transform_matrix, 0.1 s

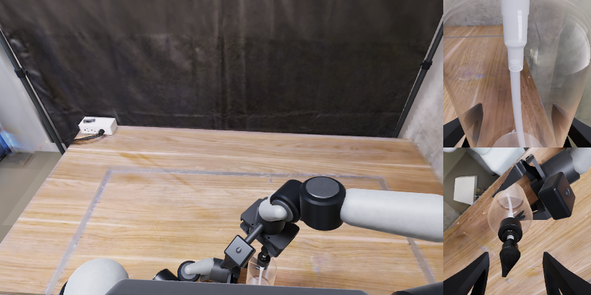R 264 -71 227, 2 1 -100, 67 74 2, 49. L 260 -88 59, -12 -99 -9, -99 12 0, 63. Camera -59 14 795, 75 3 -67, 5 -100 2
right matrix: -0.743 0.669 0.021 0.264 0.669 0.743 0.014 -0.071 -0.006 0.024 -1.000 0.227; gripper: 0.049
left matrix: -0.011 -0.993 -0.116 0.260 -0.089 0.116 -0.989 -0.088 0.996 0.000 -0.089 0.059; gripper: 0.063

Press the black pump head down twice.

right matrix: -0.733 0.680 0.006 0.261 0.680 0.733 0.003 -0.077 -0.003 0.006 -1.000 0.226
left matrix: -0.011 -0.993 -0.116 0.260 -0.089 0.116 -0.989 -0.088 0.996 -0.001 -0.090 0.059; gripper: 0.022
